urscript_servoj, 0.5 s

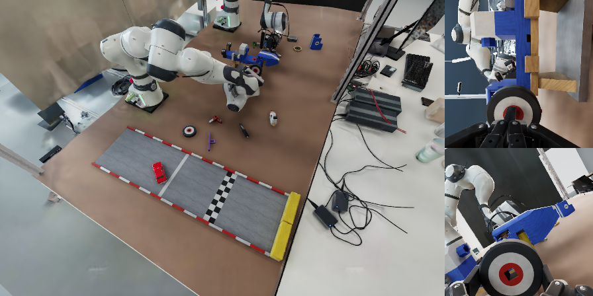R joints -26 64 48 -112 74 129 -130, 488 -88 109, -6 100 1, 87 6 -49, 76. L joints 9 47 -28 -121 -99 113 -100, 475 112 110, 7 -100 0, 1 0 -100, 0. Camera 846 -1128 869, -28 48 -83, 87 49 -2
servoj([-0.4608, 1.1223, 0.8456, -1.9535, 1.2830, 2.2500, -2.2624]) # right
rq_move(35) # right
servoj([0.1553, 0.8262, -0.4900, -2.1139, -1.7304, 1.9638, -1.7495]) # left
rq_move(255) # left

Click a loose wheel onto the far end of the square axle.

servoj([-0.4535, 1.1358, 0.8503, -1.9537, 1.3006, 2.2617, -2.2727]) # right
rq_move(150) # right
